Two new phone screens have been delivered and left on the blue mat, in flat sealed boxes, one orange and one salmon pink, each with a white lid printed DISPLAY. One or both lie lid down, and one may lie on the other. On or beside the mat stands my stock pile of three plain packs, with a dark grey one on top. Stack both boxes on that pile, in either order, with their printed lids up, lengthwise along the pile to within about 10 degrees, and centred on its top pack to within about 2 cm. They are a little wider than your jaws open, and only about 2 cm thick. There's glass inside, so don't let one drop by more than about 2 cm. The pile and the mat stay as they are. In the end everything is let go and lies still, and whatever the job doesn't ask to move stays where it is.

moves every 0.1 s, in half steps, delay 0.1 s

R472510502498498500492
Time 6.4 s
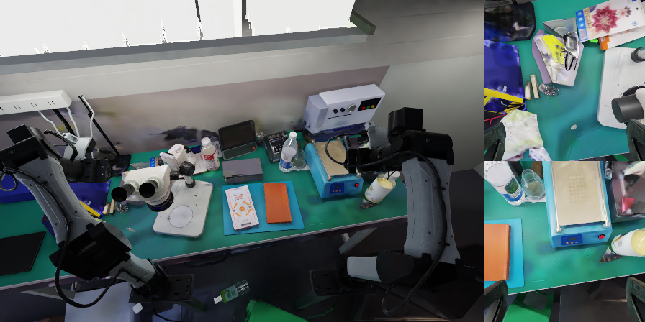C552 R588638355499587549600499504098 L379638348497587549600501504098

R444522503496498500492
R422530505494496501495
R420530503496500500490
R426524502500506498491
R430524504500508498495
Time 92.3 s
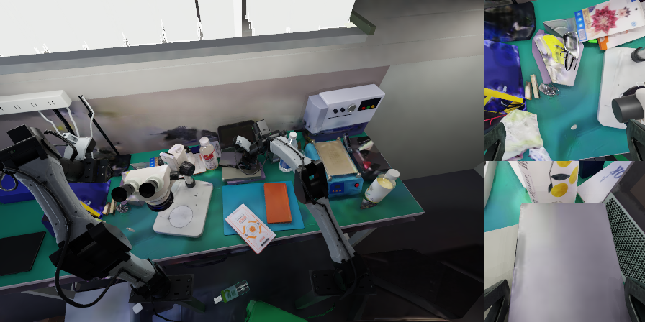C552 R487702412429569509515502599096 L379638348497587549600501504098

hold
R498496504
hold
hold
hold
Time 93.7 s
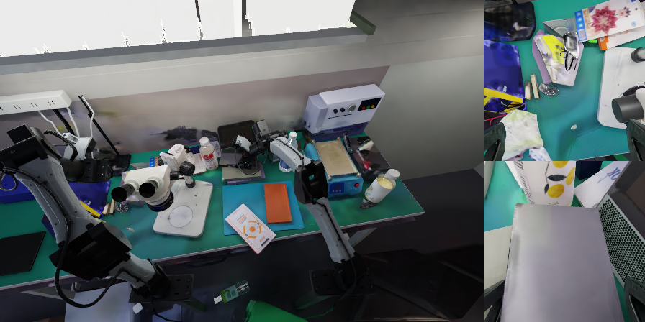C552 R487702413428569510515501599096 L379638348497587549600501504098

hold
hold
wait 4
R500498498498500504500
R500498496497500506500
R500502496491500511500
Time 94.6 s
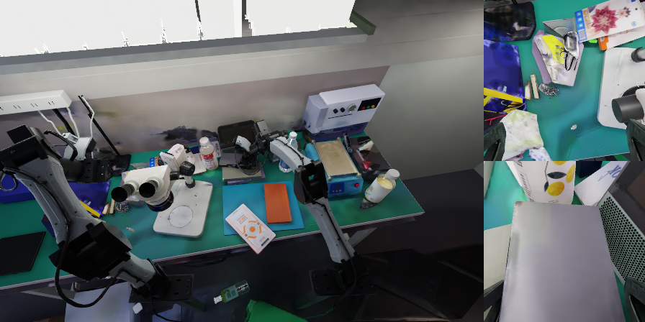C552 R487703413428569510515502599096 L379638348497587549600501504098

R500500498487500513500
R498498498489500511500
R496502498489500509500
R496502496492500505500
R496500496494502502500
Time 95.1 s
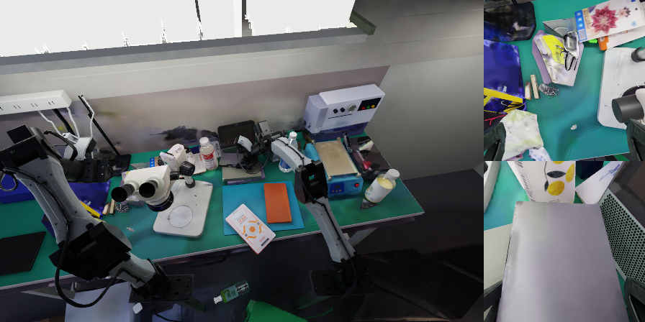C552 R487703413425565506514507599096 L379638348497587549600501504098

R498498496
hold
R498498496
R498498496
hold
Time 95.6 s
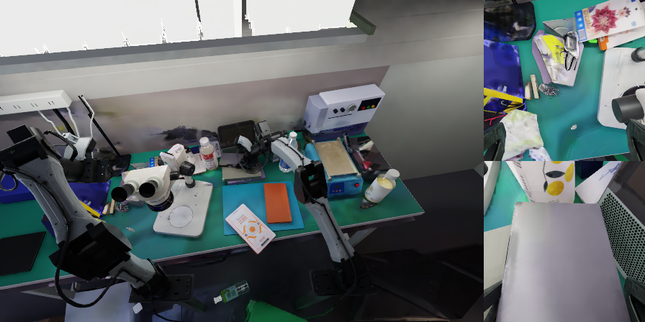C552 R487704413425565506515509598096 L379638348497587549600501504098

R498496498
R498492500
R498492500
R498492500
R498492500
R498494500
R498492500
R498492502
R498490502500498502484
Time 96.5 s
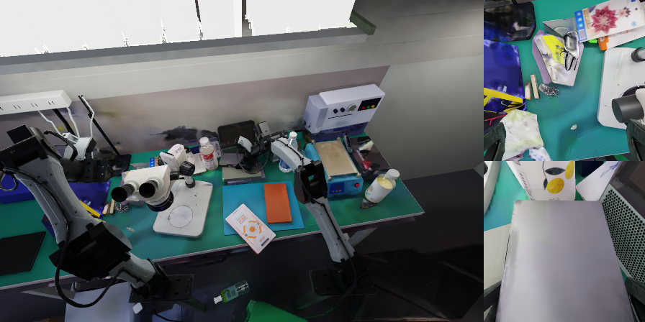C552 R487704412424565505515510598096 L379638348497587549600501504098

R498492502500498502484
R498494502500498502488
R500506500500498500488
R500512498498500500488
R500510500
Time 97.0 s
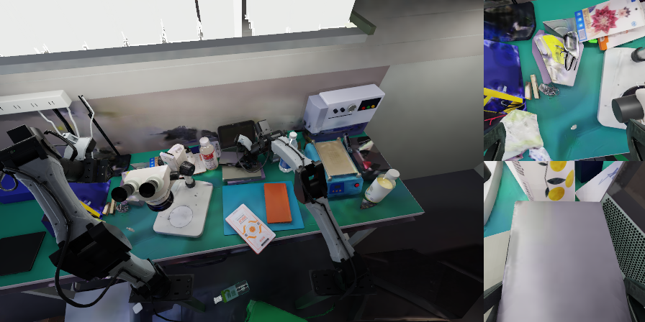C552 R487702413424565506515509598093 L379638348497587549600501504098

R500510500
R500508500
R500510500
R500508500
R500506500
hold
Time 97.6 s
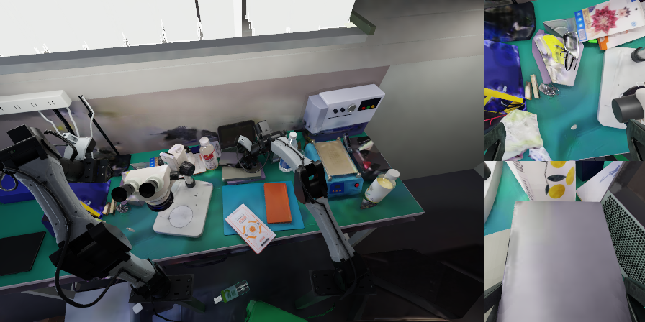C552 R487703413424565505515510598093 L379638348497587549600501504098

hold
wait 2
R502494496502498498490
R501490492504498498490
R503484486506498496490
R503474484510498495490
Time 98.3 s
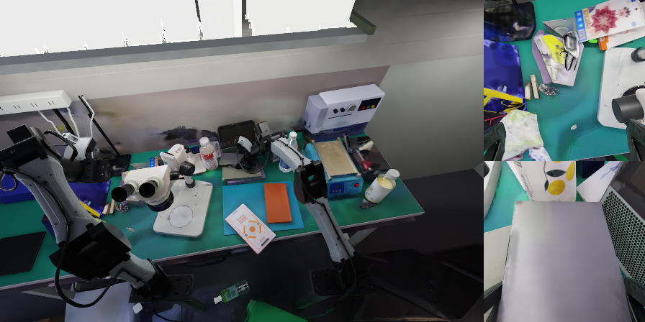C552 R487704412424564505515509598093 L379638348497587549600501504098

R506468477509496493490
R508466475509496491490
R512466471509494491490
R513466465509490491490
R513466461511488491490
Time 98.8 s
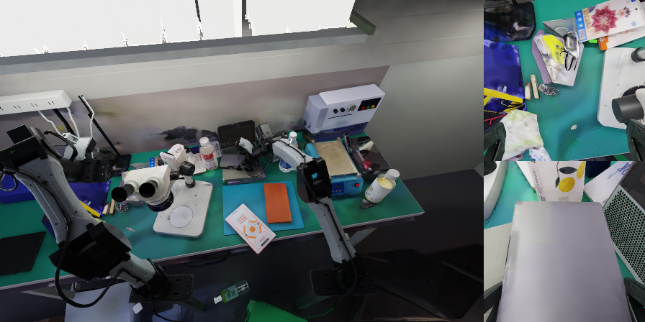C552 R488704409424565505512506599093 L379638348497587549600501504098

R511468459511486493490
R511468459511486493490
R507466463511486493490
R505468465509488493490
R505468465508488495490
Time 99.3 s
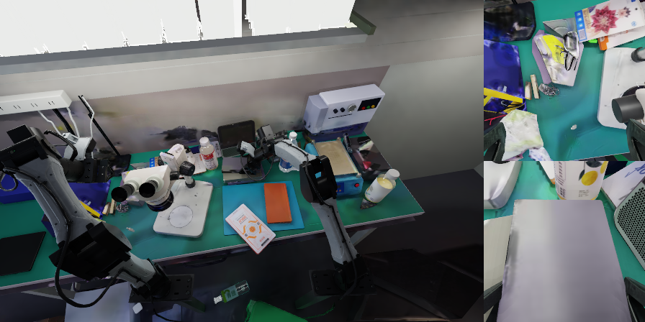C552 R491703405425566503505501600093 L379638348497587549600501504098

R505468463508488495490
R503466464508488495490
R501466466506490496490
R500466472506492496490
R498468476504494496490
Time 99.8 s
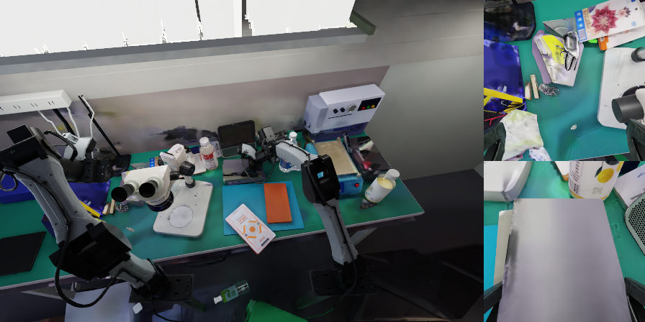C552 R492703401425566501501499600093 L379638348497587549600501504098

R496468480504494496490
R496468480504494496490
R497468482504494496490
R497466482504496496490
R495468486
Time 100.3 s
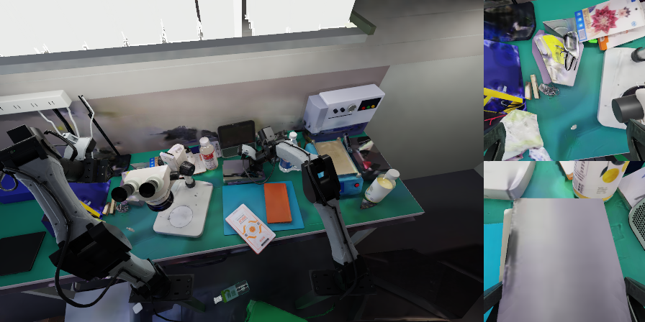C552 R492703400426567500499500600093 L379638348497587549600501504098

R495470492
R498478502
R505490510
R505498512
R505502510
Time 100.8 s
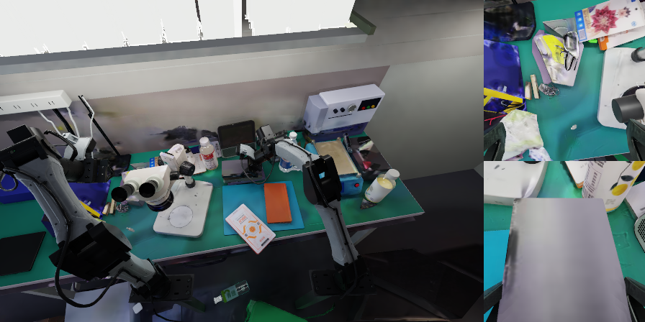C552 R491699397427568499498498600093 L379638348497587549600501504098

R501502508
R501500506
R501500506
R501500506
R500502504
hold
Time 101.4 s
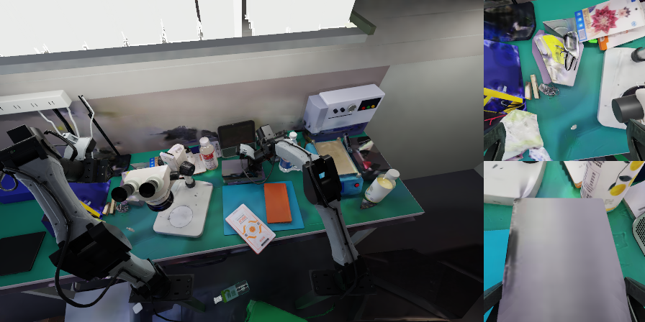C552 R491699398427568500498498600093 L379638348497587549600501504098

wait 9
R500510498500498500490
R500520498500494500490
R500526498
R500530498500494500490
R500534498
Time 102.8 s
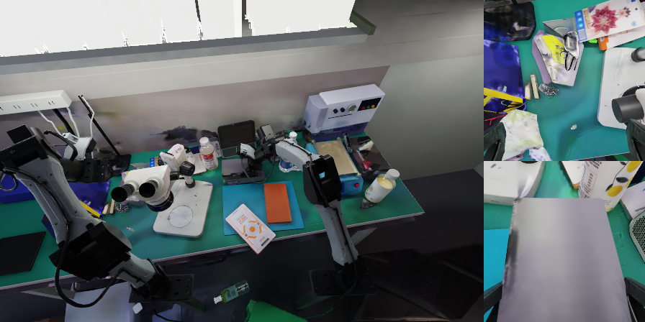C552 R491699399426568501497496600093 L379638348497587549600501504098

R500538496
R499540494
R499540492496496500490
R499536494494496501514
R499534494494496501500
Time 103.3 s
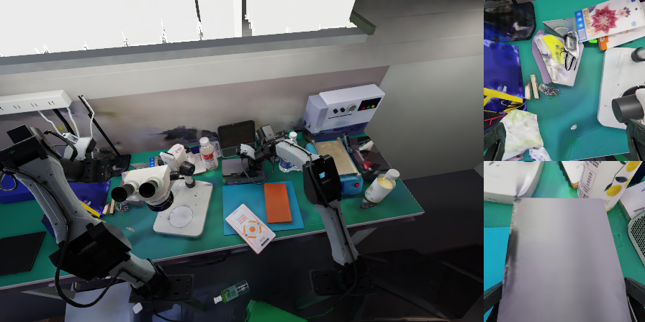C552 R491699399426567501497494600093 L379638348497587549600501504098

R499530494496496500496
R499532494496496498495
R499532494494498499500
R501528492494498497500
R501528492496500494500
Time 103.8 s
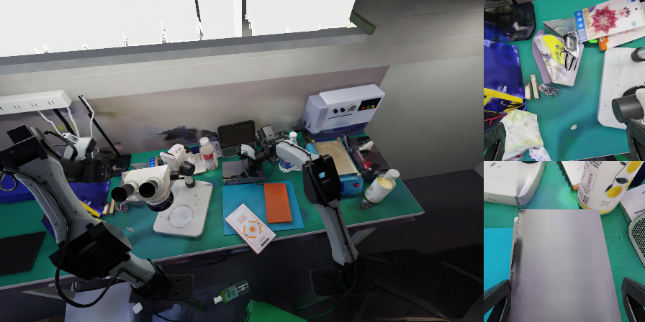C552 R491700399424565500495494600092 L379638348497587549600501504098

R501526492495500492500
R506526496497502492500
R506526496497502492506
R506524496497502492506
R505524494497500492500
